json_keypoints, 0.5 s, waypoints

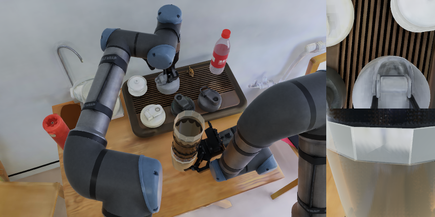R 366 -182 26, 1 94 -34, 100 -1 0, 78. L 672 -232 138, -1 1 -100, 100 8 -1, 34. Camera 70 -12 1007, 47 -16 -87, -32 -95 0
{"right": {"points": [365.0, -295.0, 67.4, 317.2, -181.8, 26.5, 414.9, -182.7, 26.4]}, "left": {"points": [673.5, -232.6, 258.3, 699.4, -229.7, 138.1, 645.6, -234.1, 138.5]}}

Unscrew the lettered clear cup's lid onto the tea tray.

{"right": {"points": [365.0, -295.0, 67.6, 337.4, -182.0, 26.6, 394.9, -182.5, 26.6]}, "left": {"points": [672.2, -232.3, 232.3, 684.4, -230.7, 112.2, 658.5, -232.8, 112.4]}}
